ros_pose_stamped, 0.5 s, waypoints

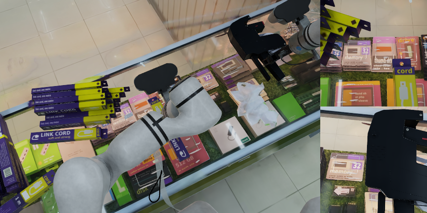R 401 -476 46, 33 -6 -94, 9 -99 10, 39. L 371 -89 21, 30 1 -95, 0 -100 0, 44. Camera 118 43 743, 37 -18 -91, -43 -90 0
right_pose: {position: {x: 0.4006, y: -0.4756, z: 0.0459}, orientation: {x: 0.984, y: 0.052, z: 0.164, w: 0.040}}
right_gripper: {position: 0.0391}
left_pose: {position: {x: 0.3712, y: -0.0894, z: 0.0213}, orientation: {x: -0.988, y: -0.002, z: -0.154, w: 0.002}}
left_gripper: {position: 0.0436}

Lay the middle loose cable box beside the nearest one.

right_pose: {position: {x: 0.3947, y: -0.4601, z: 0.0907}, orientation: {x: 0.984, y: 0.050, z: 0.169, w: 0.041}}
right_gripper: {position: 0.0402}
left_pose: {position: {x: 0.3717, y: -0.0427, z: 0.0725}, orientation: {x: -0.985, y: 0.060, z: -0.161, w: 0.014}}
left_gripper: {position: 0.0286}
